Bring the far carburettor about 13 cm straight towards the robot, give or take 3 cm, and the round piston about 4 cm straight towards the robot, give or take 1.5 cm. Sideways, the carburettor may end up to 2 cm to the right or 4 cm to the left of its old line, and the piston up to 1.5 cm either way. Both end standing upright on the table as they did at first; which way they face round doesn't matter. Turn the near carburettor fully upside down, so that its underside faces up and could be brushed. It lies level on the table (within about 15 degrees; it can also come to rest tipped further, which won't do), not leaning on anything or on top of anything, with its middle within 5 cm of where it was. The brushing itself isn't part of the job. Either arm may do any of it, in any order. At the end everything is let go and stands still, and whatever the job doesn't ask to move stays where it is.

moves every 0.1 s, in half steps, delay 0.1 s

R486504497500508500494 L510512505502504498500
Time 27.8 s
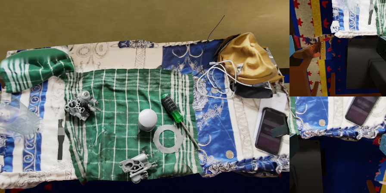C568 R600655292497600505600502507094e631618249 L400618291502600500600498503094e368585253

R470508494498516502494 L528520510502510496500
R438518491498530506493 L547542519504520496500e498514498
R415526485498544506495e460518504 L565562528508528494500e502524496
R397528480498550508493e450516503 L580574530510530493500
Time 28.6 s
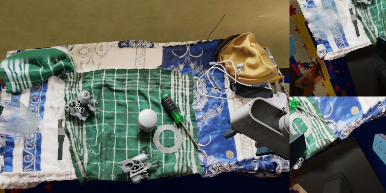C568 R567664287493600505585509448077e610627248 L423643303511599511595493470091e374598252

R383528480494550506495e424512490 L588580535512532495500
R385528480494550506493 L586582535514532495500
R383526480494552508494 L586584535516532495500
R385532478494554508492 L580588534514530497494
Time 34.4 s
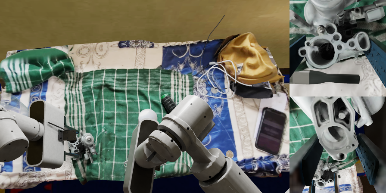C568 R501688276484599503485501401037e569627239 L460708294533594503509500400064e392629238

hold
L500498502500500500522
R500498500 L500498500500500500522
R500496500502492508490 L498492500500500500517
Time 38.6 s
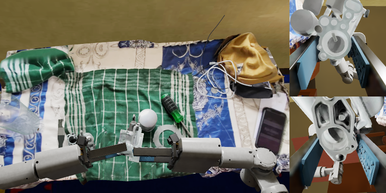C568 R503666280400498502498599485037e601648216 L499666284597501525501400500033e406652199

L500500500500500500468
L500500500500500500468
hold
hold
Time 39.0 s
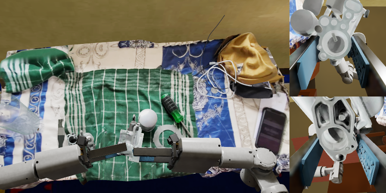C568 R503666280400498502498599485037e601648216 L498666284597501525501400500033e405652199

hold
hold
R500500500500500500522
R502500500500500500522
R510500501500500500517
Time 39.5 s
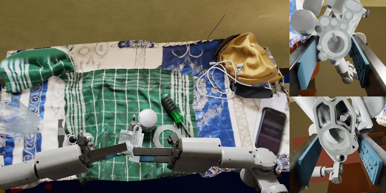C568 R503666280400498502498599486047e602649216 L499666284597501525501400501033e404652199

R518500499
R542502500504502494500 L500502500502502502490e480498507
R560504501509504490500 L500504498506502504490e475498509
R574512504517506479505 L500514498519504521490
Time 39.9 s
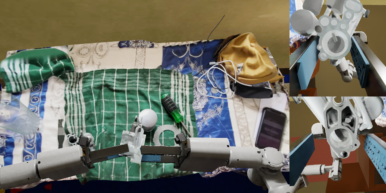C568 R509665280400500503499599489058e607649215 L499666283597501524502400499033e403652200

R580514506524508469505 L502524496530506536490
R581520518532508458506 L500534494545514549490
R579528526539506448500 L500542492557520559490
R568534538541504442500 L498542494559528561490
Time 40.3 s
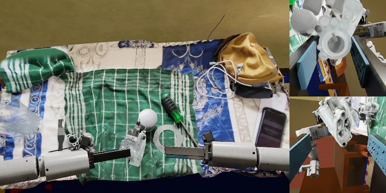C568 R526668283404524510525596509065e622647211 L499672282595525520530409471033e398650204

R558538545541500440500 L500542492557534561490
R539540550541494438506 L500540494553540559490
R523544555538492436506 L500542492549546559490
R501544556534488436505 L498540496547552557490
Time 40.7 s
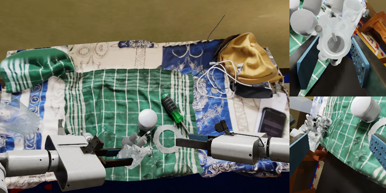C568 R537677294424560523564568536071e630641218 L499681281580559513549449429033e396645216

R485542555532484434500 L498544494541558556490
R463540552528482435505 L500548496535558550490
R445538547523482439500 L498556494530558546490e565458552
R432534534514484455500 L498564496518544535490e565482520
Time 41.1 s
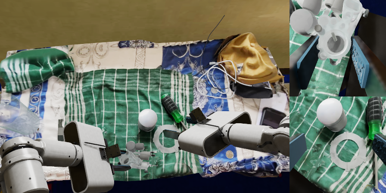C568 R531688306461586532581515557078e613635236 L498694279550586504518494402033e403635233

R426528526508488466500 L502566496511528523490
R445520515505494480500 L500556494505514510490
R460510508502498494500 L500544498
R484506503 L498528498e517514481
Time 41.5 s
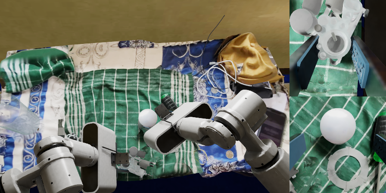C568 R519693309473590533579500562078e596631243 L498704279542591502506500400033e411633234

R496500500 L498514498e517514479
L500506498
L498504498
L498504498
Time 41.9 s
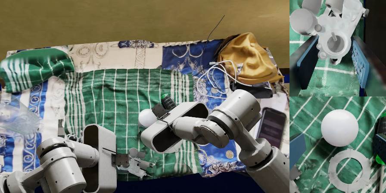C568 R518693310474591533579500562078e594631244 L498707279542591502506500400033e414635231

hold
hold
hold
hold
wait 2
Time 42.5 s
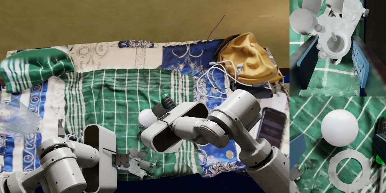C568 R518693310474591533579500562078e594631244 L499707279542591503506500400033e414635231

L500500500500502500521
R500500502 L500498500500500500521
R498506504 L496492502500500500516
R496512506 L492488500
R493526512 L484464499
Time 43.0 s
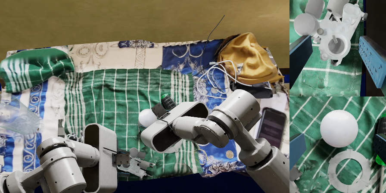C568 R518694310474590534579500561078e593631244 L499705279543590503505501400053e413635232

R489536515 L474446499e484502499
R487540515 L466434500e480500501
R487540515 L464424498
R489532513 L472444498
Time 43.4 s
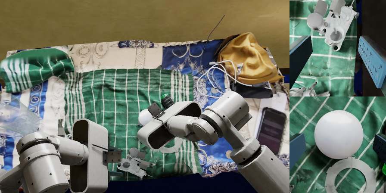C568 R516703313474591533579500562078e589630243 L492690278543590503505501400053e409635232

R491524510 L482464499
R496514506 L490482499
R498508502 L498496500
R500504502500498500460
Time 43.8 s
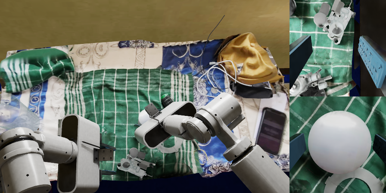C568 R514707315474591533579500562078e587630243 L490686279543590503505501400053e407634234

R500500500500498500460
R500500502500500500460
R500500500500500500460
R500500500500500500460
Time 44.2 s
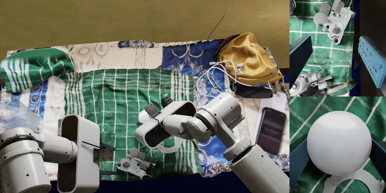C568 R514707315474591533578500562057e587630243 L490686279543590503505501400053e407634234

R500500500500500500460
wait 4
R500496498
R498490494
R495488482
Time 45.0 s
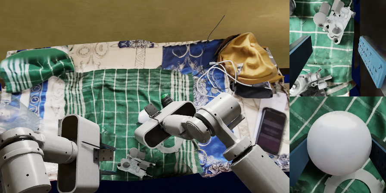C568 R514706315473590533578500562057e587630243 L490686278543590503505501400053e407634234

R496490470
R494500468
R496510470
R499510482
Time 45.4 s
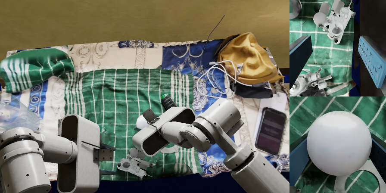C568 R513705309473590534578500562057e588632241 L490686278543590503505501400053e407634234

R500508494
R500504498
hold
hold
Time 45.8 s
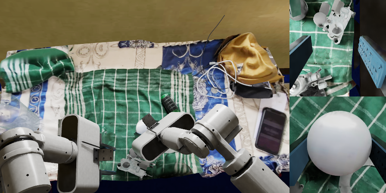C568 R513707307473591533578500563057e589633240 L490686278543590503505501400053e407634234

hold
R500500500500500500520
R500498500500500500520
R502492498500500500515
R504486494
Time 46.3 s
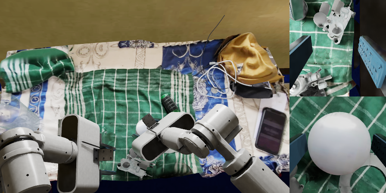C568 R513706307473590533578500562075e589633240 L490686278543590503505501400053e407634234

R511464487
R517444479
R519430475
R523426473
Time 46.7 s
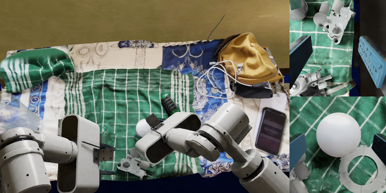C568 R515697303473590534578500562076e593633241 L490686278543590503505501400053e407634234

R519446481
R513466489
R506484494
hold
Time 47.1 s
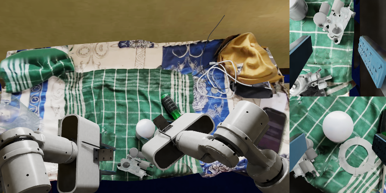C568 R518686300473590534578500562076e598632243 L490686278543590503505501400053e407634234

hold
hold
hold
hold
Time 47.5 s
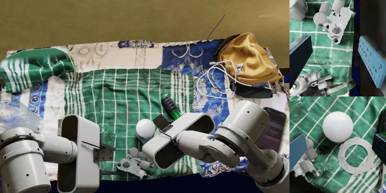C568 R518686300473590534578500562076e598631243 L490686278543590503505501400053e407634234

hold
hold
hold
hold
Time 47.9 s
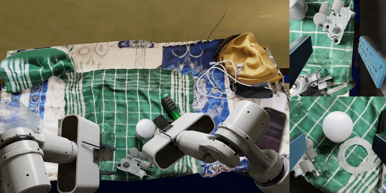C568 R519686300473590534578500562076e598631243 L490686278543590503505501400053e407634234

hold
hold
hold
hold
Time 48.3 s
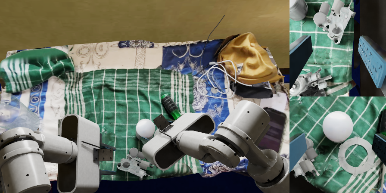C568 R519686300473590534578500562076e598631243 L490686278543590503505501400053e407634234

done
